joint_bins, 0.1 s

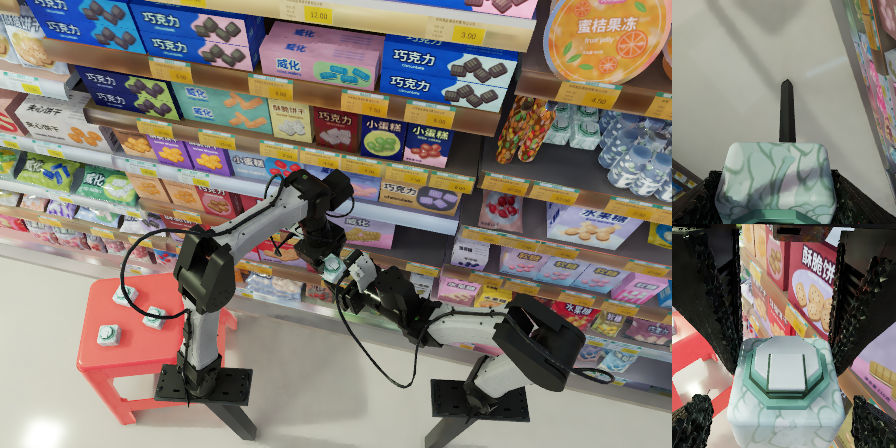R joints 57 80 26 36 5 2, 228 15 341, 59 74 -32, 79 -62 1, 70. L joints -40 110 100 -79 14 -93, 252 44 344, -15 -18 -97, 79 -61 -1, 52. Camera -262 -10 1315, 54 3 -84, 6 -100 0

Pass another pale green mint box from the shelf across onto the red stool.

128 127 128 127 128 128 191 129 128 128 128 128 129 31
